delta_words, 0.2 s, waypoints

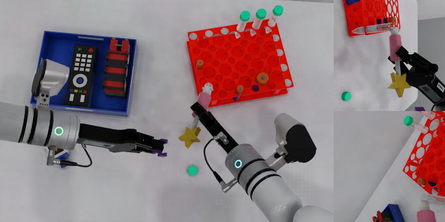R 65 795 217, -41 58 71, 49 79 -36, 24. L -23 725 138, 89 46 -7, 46 -89 1, 19. Camera 932, 0 96 27, 100 0 0

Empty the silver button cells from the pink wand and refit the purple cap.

R right 3 up 9 away 5 tipnear 6 ccw 1 tipleft 2 close 24 L right 0 tipaway 0 close 12
